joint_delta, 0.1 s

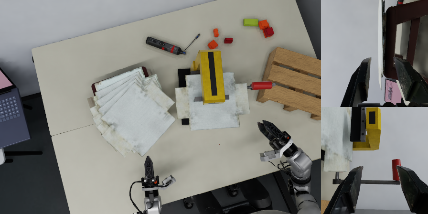R joints -29 -21 -8 -36 -51 -3 55, 344 -93 264, 88 48 -2, 2 0 100, 49. L joints 5 59 11 4 32 -20 8, 330 309 159, 99 -16 0, 0 -1 -100, 34. Camera 350 260 1261, 14 -4 -99, -26 -97 0

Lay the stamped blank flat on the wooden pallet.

R594516532440476494451494 L500500500500500500500501
